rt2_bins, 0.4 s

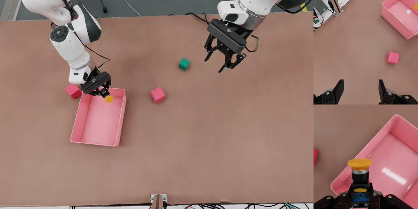R 486 -243 211, 24 19 -95, 59 -81 -1, 29. L 481 230 442, 26 -29 -92, -74 -67 0, 65. Camera 849 24 1054, -33 -1 -94, 2 100 -2

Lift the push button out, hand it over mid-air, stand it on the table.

0 125 150 138 139 115 162 254 123 89 119 117 118 98 69
